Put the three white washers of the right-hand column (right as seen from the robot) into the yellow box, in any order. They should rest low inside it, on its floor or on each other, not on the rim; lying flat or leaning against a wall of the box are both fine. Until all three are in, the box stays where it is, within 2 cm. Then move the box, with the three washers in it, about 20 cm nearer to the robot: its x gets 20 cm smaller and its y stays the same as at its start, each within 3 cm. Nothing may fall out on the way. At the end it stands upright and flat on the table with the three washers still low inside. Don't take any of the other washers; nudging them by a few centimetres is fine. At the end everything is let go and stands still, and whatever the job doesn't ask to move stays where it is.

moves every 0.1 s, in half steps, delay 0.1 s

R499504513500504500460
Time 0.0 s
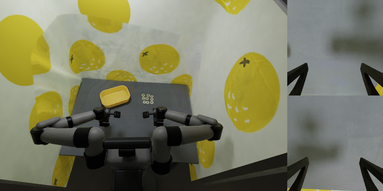C557 R531765367500600500499500600089e586678316 L437764366498600501505501400089e385677311

R493506521501506503460
R489512553502516508470
R483520573503526511490
R482526604506544515500e475564557
R472528613506554522500e467582560
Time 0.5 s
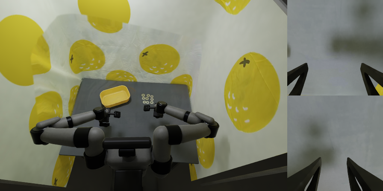C557 R532767381496600504516496599044e584685321 L437764366498600501505501400089e385677311

R472526617508558523500
R471528607508558523500
R466538603507558524500
R464540608506558526500
R464546603504548523500
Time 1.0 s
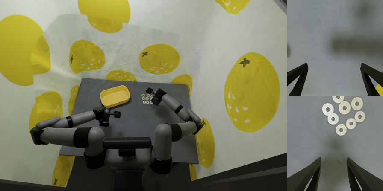C557 R530772414485596522566493575044e573707334 L437764366498600501505501400089e385677311

R461550595503538520500
R466554566503520511500
R472554539503508506500
R481544514
R486532501e485502506
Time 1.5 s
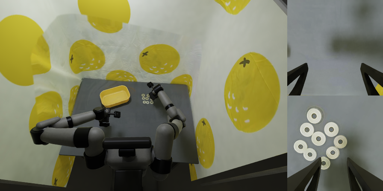C557 R527785432482594528583499556044e556719342 L437764366498600501505501400089e385677311

R490512501e495496504
R489502499
R493492505
R494494503
R492494502
R492494502
R495496502
R496498500
R496498503
R496498500
R495498502
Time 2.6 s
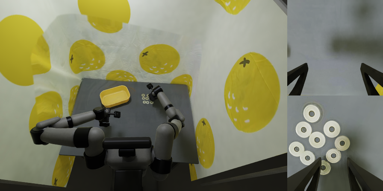C557 R526788432482594528583499556044e555719343 L437764366498600501505501400089e385677311

hold
hold
hold
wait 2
R499512502
R495524504
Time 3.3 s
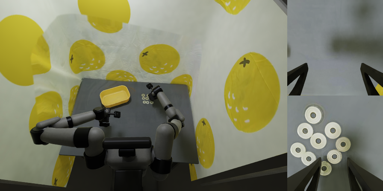C557 R525788432481594529583499556044e554719343 L437764366498600501505501400089e385677311

R496526503
R497520501
R500518500
R501516498
R502512496
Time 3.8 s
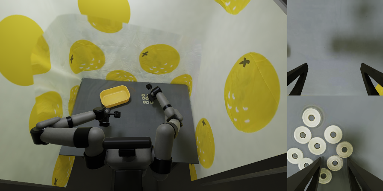C557 R524792434481594529583499556044e552720344 L437764366498600501505501400089e385677311

R502510496
R502508496
R502508496
R502506496
R502506496
R500506496
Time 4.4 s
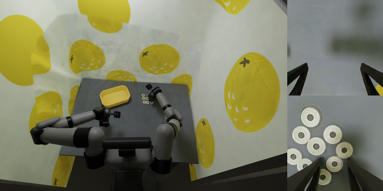C557 R524792434481594529583499556044e552720344 L437764366498600501505501400089e385677311

R502504496
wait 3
R500502500
R500504500
R500504500
R501504498
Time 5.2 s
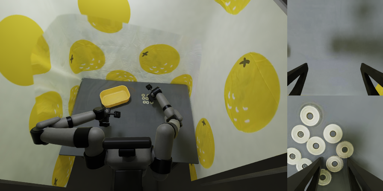C557 R525793433481594529583499556044e552720344 L437764366498600501505501400089e385677311

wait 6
R500504500
R500506500
R500506500
R501506498
R499506497
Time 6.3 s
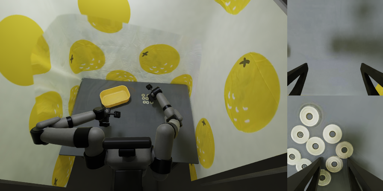C557 R525793434481594529583500556045e552720344 L437764366498600501505501400089e385677311

R499506497
R499506497
R499506497
R499506497
R499506497
R499506497
R499506497
R499506497
R499506497
R499506497
R499504497498500499492
R499502497498500499492
R501502498499500497485
R504502497499500497485
R505502498499500497485
R505502498499500497485
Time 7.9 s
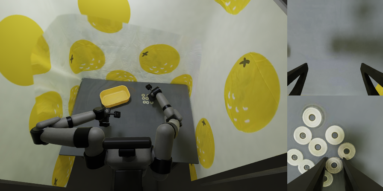C557 R524793434480594529583501556029e551720344 L437764366498600501505501400089e385677311

R505502498499500497492
R505502498501500498492
R505502498501500498492
hold
R497488501
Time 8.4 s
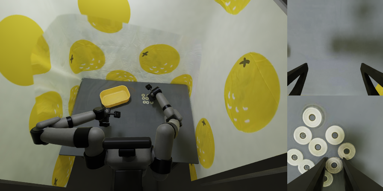C557 R524793434480594529582500557029e551720344 L437764366498600501505501400089e385677311

R493476501
R463452500501502503490
R434430507504502505490
R394422515508504511490
R364426514509504516490
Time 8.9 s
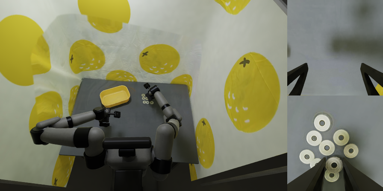C557 R515784434482593531584498554029e547722344 L437764366498600501505501400089e385677311

R346434511512504520490
R347450505512506520490
R348464503511506522490
R349468506512506520490
R348478510513506518490
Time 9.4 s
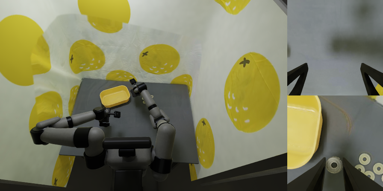C557 R479774436471586542587504550029e528727346 L437764366498600501505501400089e385677311

R347490512513506518490
R363516509509506516490
R377534508507504516490
R419548506506504510490
R451552503503502506490
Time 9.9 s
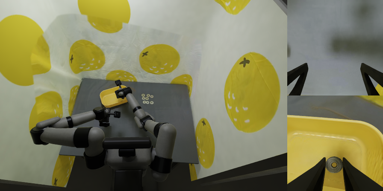C557 R449782438464579550588510547029e509726345 L437764366498600501505501400089e385677311

R478534506
R487518502
R489488512
R489486508
R493486508
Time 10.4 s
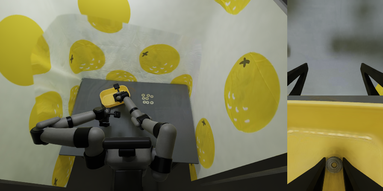C557 R447790437465579550588510546029e504723346 L437764366498600501505501400089e385677311

R492484510
R492482510
R492482507
R494488506
R498494504
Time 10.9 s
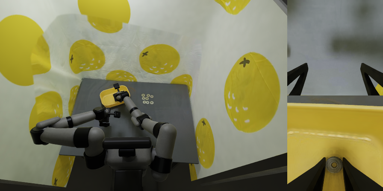C557 R447789438464578551588510546029e504723346 L437764366498600501505501400089e385677311

R497496501
hold
hold
hold
R501500498498500499517
R500498500498500499517
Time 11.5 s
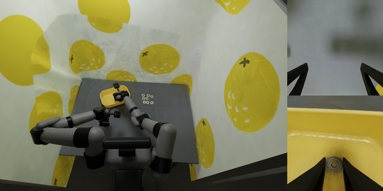C557 R447788438464578551588510546031e504723346 L437764366498600501505501400089e385677311

R503484499500500500512
R503470499
R528448495497496496500
R563440489492494489500
R609450485488488480500
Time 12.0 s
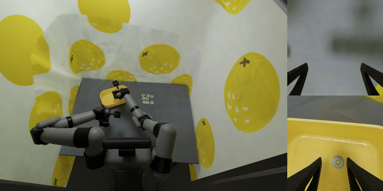C557 R449777437462580547586512550044e511723347 L437764366498600501505501400089e385677311

R636462481484482475500
R652476481480476471500
R656486481479472468500
R656494481480472466500
R662502484480474466500
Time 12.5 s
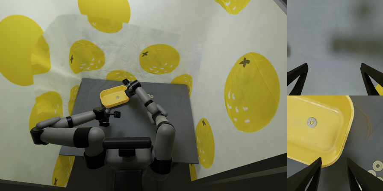C557 R482772430474594524573502568044e533715351 L437764366498600501505501400089e385677311

R660512483479476468500
R660516488481478472500
R646524491487484477500
R636534493492488482500
R595550493497494489500
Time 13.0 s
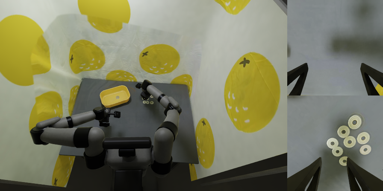C557 R517778425492600505559500581044e547699351 L437764366498600501505501400089e385677311

R563560494
R527550497
R510538499
R502516505
R496502507
